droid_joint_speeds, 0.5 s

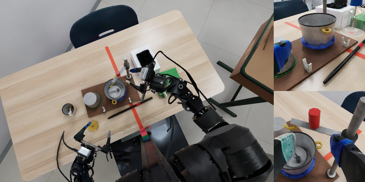R joints -5 26 -13 106 20 29 -16, 313 -44 230, 66 70 -26, 74 -67 7, 39. L joints 20 -28 2 54 25 -34 -82, 175 175 129, 67 -74 7, -74 -67 -4, 93. Camera 144 1 770, 18 -8 -98, -41 -91 0

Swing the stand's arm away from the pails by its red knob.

[0.19, 0.05, -0.18, -0.15, 0.18, -0.10, 0.00, 0.58, 0.00, 0.00, 0.00, 0.00, 0.00, 0.00, 0.00, 0.00]
